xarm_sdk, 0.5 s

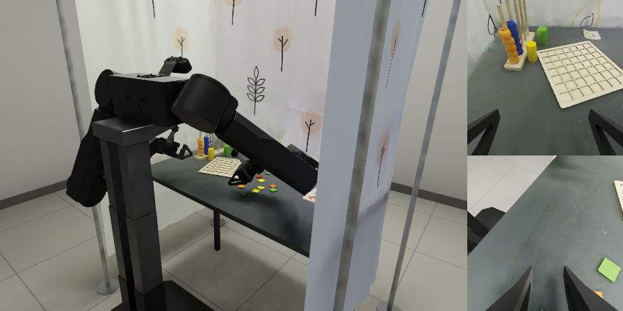R 333 -19 51, -34 70 -63, 90 43 -1, 34. L 331 275 113, 89 0 -45, 0 -100 0, 99. Camera -559 -776 589, 72 60 -34, 64 -77 0
right.set_servo_cartesian([333.0, -18.8, 51.2, -179.5, -51.3, 115.4])
right.set_gripper_position(285)
left.set_servo_cartesian([331.4, 274.9, 113.3, 179.8, -63.3, 0.1])
left.set_gripper_position(842)

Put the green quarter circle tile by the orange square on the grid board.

right.set_servo_cartesian([336.5, -45.6, 39.9, -178.0, -47.3, 116.3])
right.set_gripper_position(288)
left.set_servo_cartesian([331.6, 274.8, 113.3, 179.8, -63.2, 0.2])
left.set_gripper_position(840)
